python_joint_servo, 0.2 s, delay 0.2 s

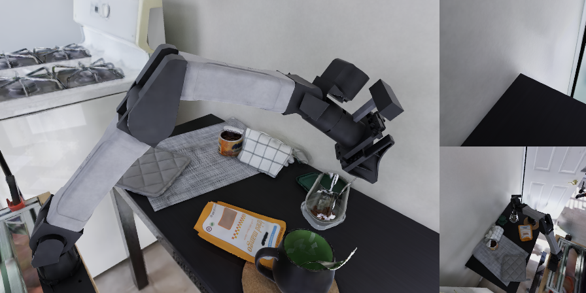R joints -21 132 118 -20 24 22, 560 -277 169, 56 -65 -52, -80 -60 -10, 44. Camera 29 -422 510, 54 65 -54, 77 -64 2
arm.servo_j([-0.374, 2.311, 2.062, -0.351, 0.416, 0.389])
arm.gripper.move(0.044)

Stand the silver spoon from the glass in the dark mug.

arm.servo_j([-0.374, 2.314, 2.064, -0.356, 0.416, 0.386])
arm.gripper.move(0.000)
